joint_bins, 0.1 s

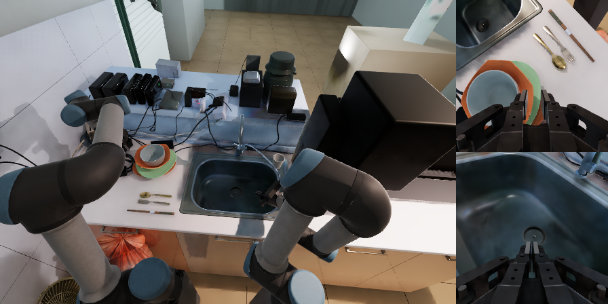R joints -210 -72 155 -188 -41 -78, 434 -135 47, 53 56 -64, 78 -61 11, 2. L joints -156 -67 76 -81 -110 153, 504 536 241, -12 -43 -90, -82 55 -15, 19. Camera -122 6 973, 67 3 -74, 8 -100 2

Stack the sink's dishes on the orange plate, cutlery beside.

127 119 128 136 129 127 130 128 125 129 130 128 128 180
